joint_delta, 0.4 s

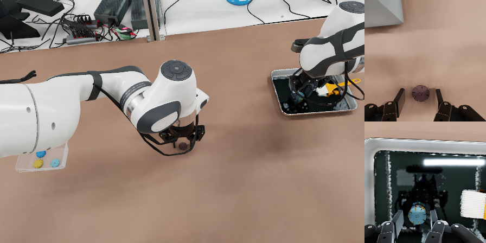R joints 1 30 1 -118 4 149 -1, 591 -500 26, 0 3 -100, 1 -100 -3, 47. L joints -43 55 -14 -76 15 128 -55, 451 -54 18, 0 0 -100, -8 -100 0, 50. Camera 57 -42 799, 52 -2 -85, -11 -99 -4

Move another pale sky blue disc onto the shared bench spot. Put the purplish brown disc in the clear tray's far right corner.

R500500500500500500500492 L499505501499502505500490
